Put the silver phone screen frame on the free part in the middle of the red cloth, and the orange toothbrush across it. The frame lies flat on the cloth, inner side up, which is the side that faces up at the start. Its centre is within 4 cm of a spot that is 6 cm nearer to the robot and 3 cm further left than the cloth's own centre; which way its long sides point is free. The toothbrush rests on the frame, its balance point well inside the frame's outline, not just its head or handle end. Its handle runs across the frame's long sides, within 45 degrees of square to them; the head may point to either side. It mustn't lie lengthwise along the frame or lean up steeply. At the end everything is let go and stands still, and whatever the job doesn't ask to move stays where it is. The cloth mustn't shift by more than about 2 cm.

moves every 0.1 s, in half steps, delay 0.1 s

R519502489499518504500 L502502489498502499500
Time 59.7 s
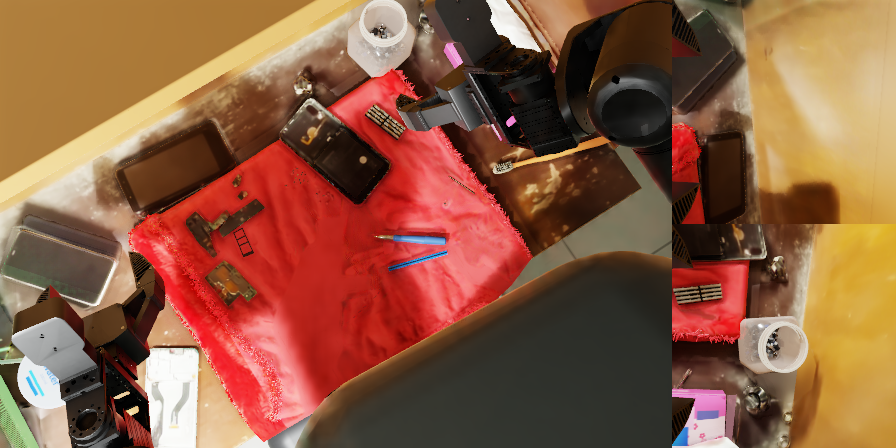C581 R526697331468584544578496563094e602651254 L425694271468557575592498540095e485648151

R539506478499536509500 L507504478497504501500
R547510469496546509460 L509506465496506499500e469476456
R549508470496550509460e506490411 L513506458494508498500e460468447
R545508472498550511460e516480422 L511506447490510501500
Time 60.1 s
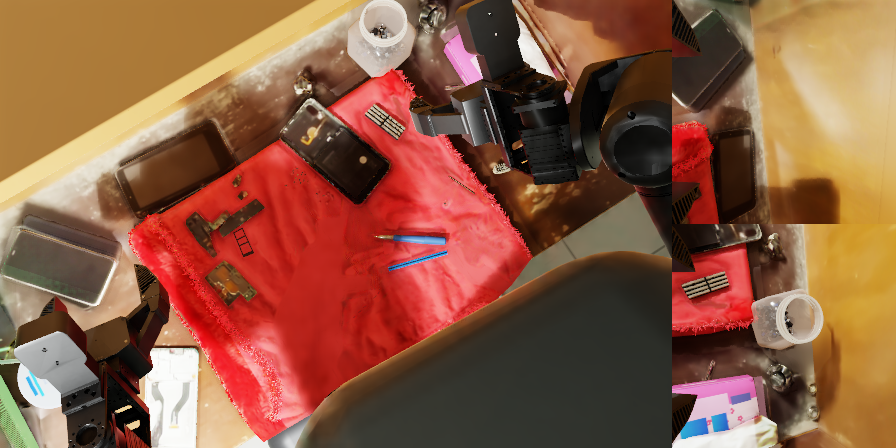C581 R533697327476582551591502541082e600652242 L427695267471559575593498537095e483645147

R547514469497546508460 L516508443488510499500
R539510466497546512469 L516510439488512499500
R539508470497548512479 L518510437488514499500e472448445
R540508472496550509490e497478443 L519510436487514498500e469446446
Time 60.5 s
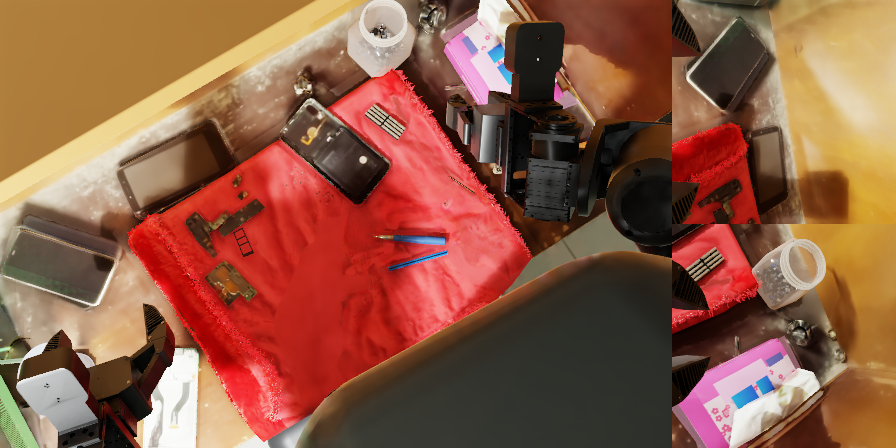C581 R543699322490582557599510502031e599648224 L431697254478565573596500529095e478636136

R538506472498550511500e505476453 L517510434487514498500
R535512468496546509500 L519510436488516497500
R537514469495546511500 L519514436487516498500
R537514474497548512500e509484479 L516518439487514498500
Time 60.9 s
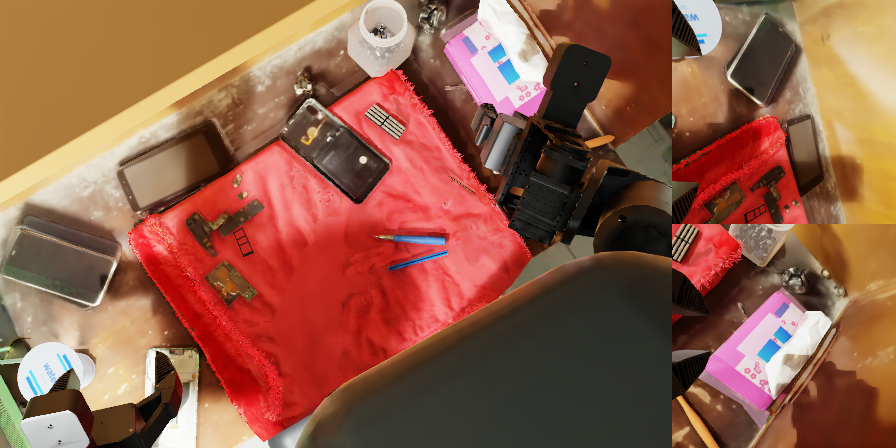C581 R550700318503582557594516471029e597645215 L434699243486571569598501519095e474627128

R535518473496548509500e514488490 L518522440487514498500
R532522473496546509500 L516532443487514498500
R533522476498546511500 L518540444487514498500
R535524475498548511500e501500503 L515546452487512498500
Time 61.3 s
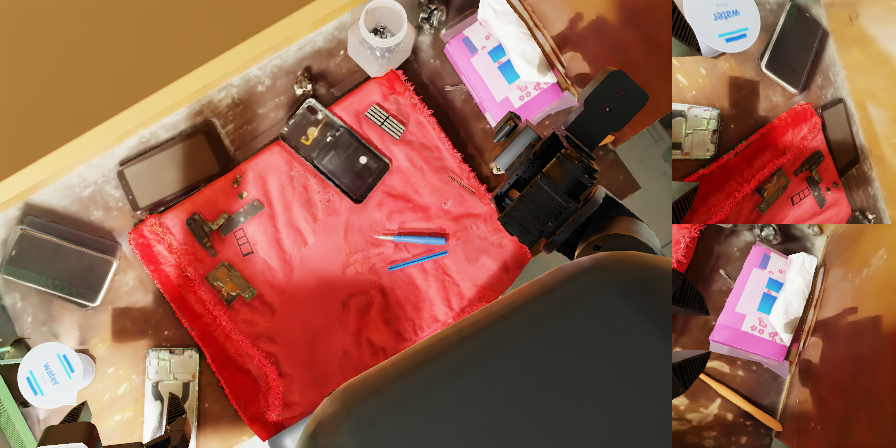C581 R558703314517583553577523440029e597643212 L437704232493577564600501509095e471619123

R534526477496546509500e504506512 L514550457489512498500
R534532482498546511500 L515546467491512499500
R534534484498548511500 L513546470489508498500
R533538483498546511500e493516522 L510536481494506498500
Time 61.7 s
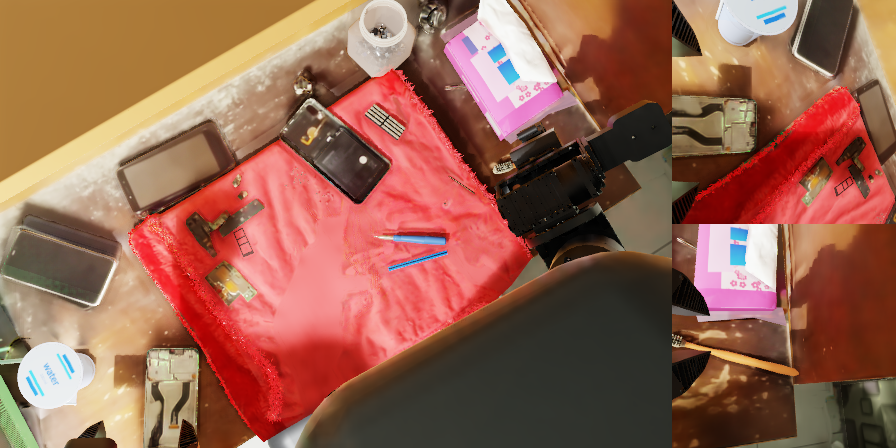C581 R568709309529586542545526415029e595644214 L440714224499582557600501501095e467617122

R531538489498542511500e496516528 L506528487496506499500
R518524495498524506500 L504516493
R504508501500506500500 L503504499
hold
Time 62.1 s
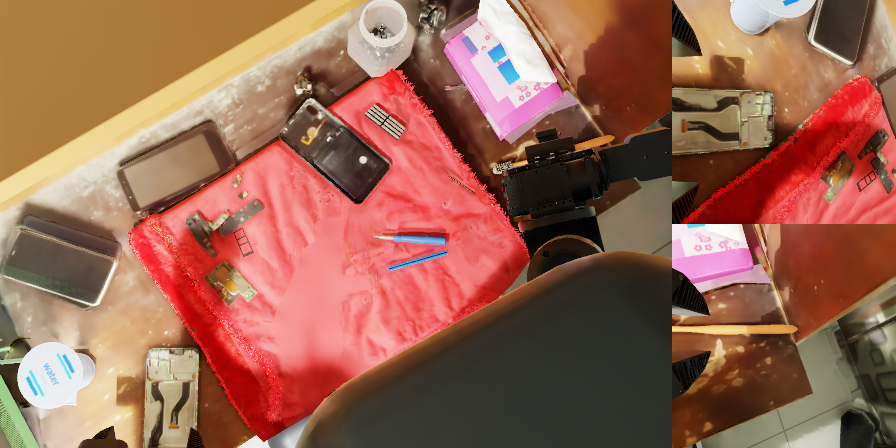C581 R572714308532588536527527408029e594646216 L441717222501583556600501498095e466617122

hold
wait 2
R504516508 L504518505501498498491
R512534515500502500500 L505536511501496498492
R521548523e520512542 L502552518500494500493
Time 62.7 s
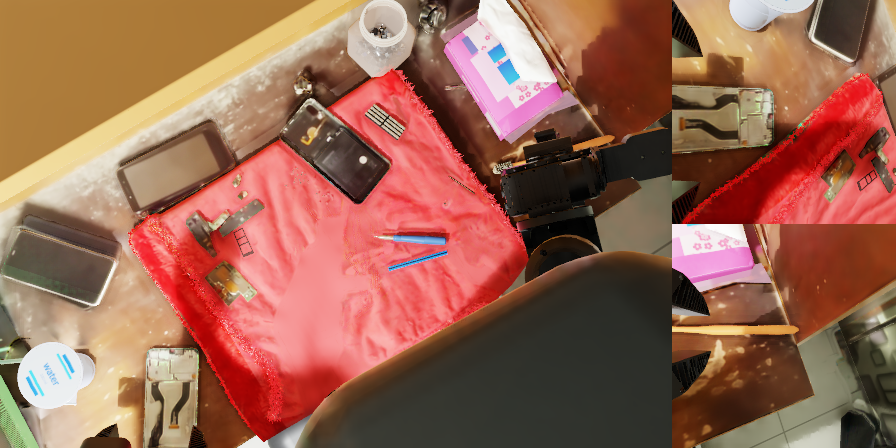C581 R572716308532588536527527408029e594647218 L441719223501583556600500499092e466619123

R523554527e528512552 L501556527
R516542523 L502542526
R510530514 L498530521
R509522511e523504534 L499520516
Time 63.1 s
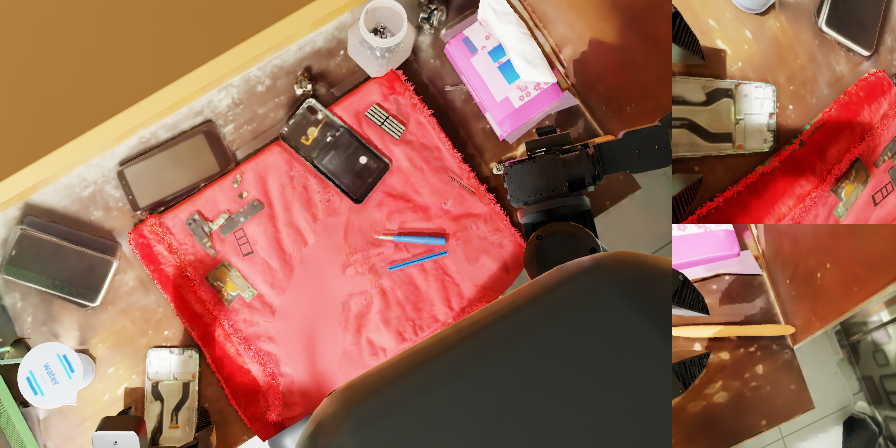C581 R575726313532588535527527408029e598649225 L442729227500583556600500501086e465627128

R511518512e530502542 L498518513
R503508507 L500510507
L498504503
R500502500500500500471 L497500501500498500472
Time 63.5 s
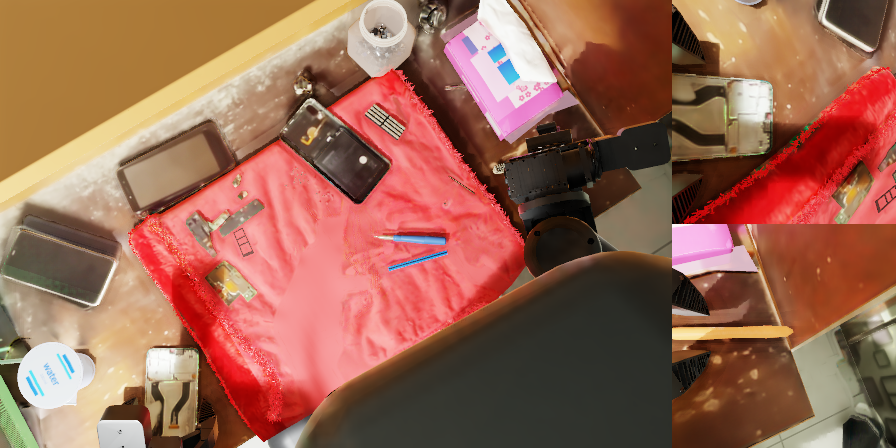C581 R577728314533588535526528408029e600649230 L442731229500583556600500501086e465629130

R500502500500502500471 L499500502500498500472
R500500500500500500480 L500500500500500500476
R500500500499500502490 L499498497500500500488
R500500500500500500490 L499498497500500500488
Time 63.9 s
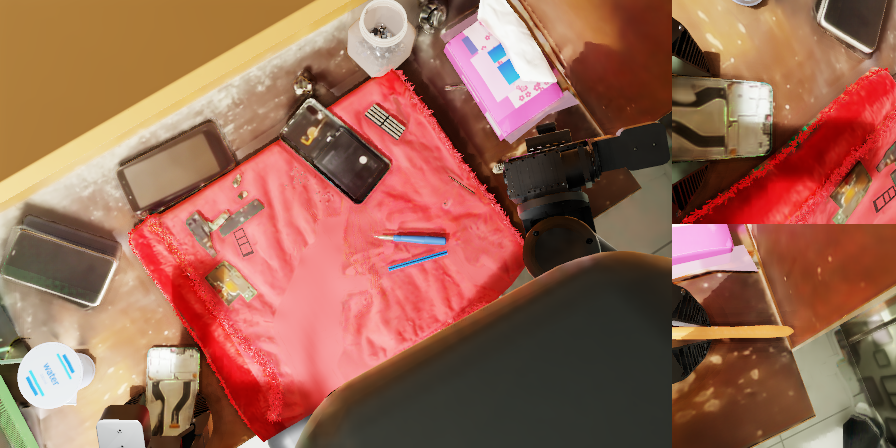C581 R576728314533588535526528407010e600649230 L442731229500583556600500501071e465629130

R503500499500500500490 L498498499500500500488
hold
hold
R500480500 L499480502
R498462499 L501460503
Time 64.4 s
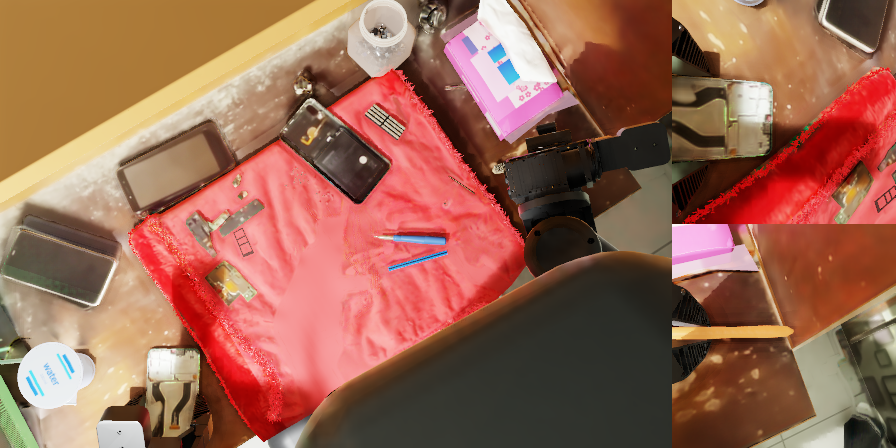C581 R577727314532588535526527407010e601649230 L442730229500583556600500501071e465628129

R491444499e527492513 L507442507
R486438493e526492515 L512436508
R485460497 L508458506
R491488499 L502486501
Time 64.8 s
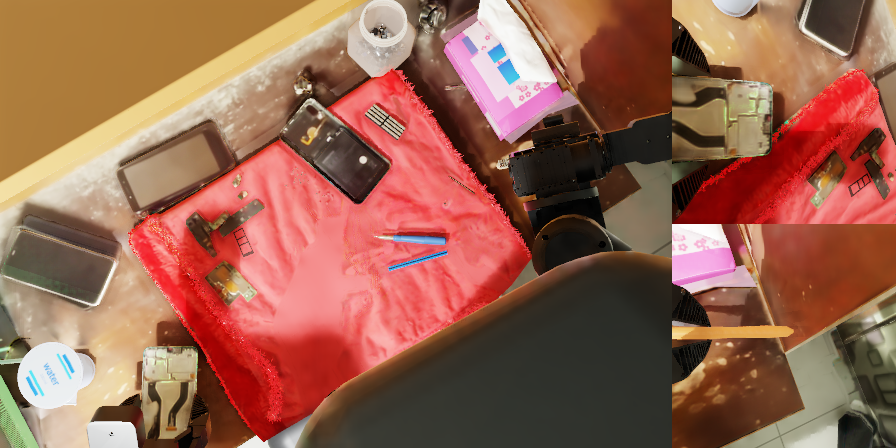C581 R575718313533588535526527407010e605648231 L443720230500583556600500501071e466625127

hold
hold
hold
L517492514
L536486529
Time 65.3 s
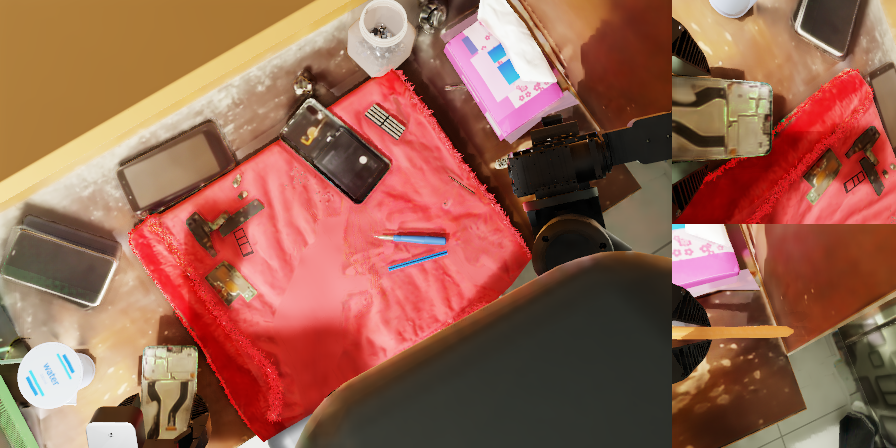C581 R574717313532588535526527407010e605648231 L444720230499583556600500501071e466625127

L564478559
L576478577
L580480596504510498490
L576484603504518498490
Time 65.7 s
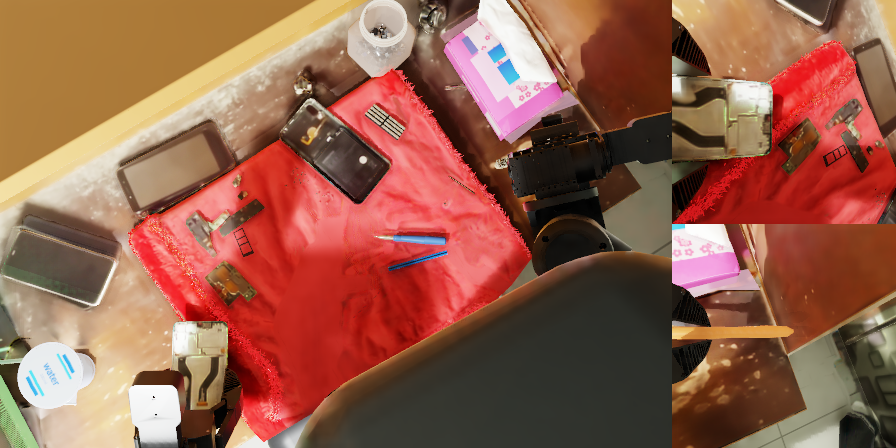C581 R574717313532588535526527407010e605648231 L456717240500584555600500500071e467631132

L575488600504530501490
L584490594504540501490
L594498572502544501490
L603498559502544501490
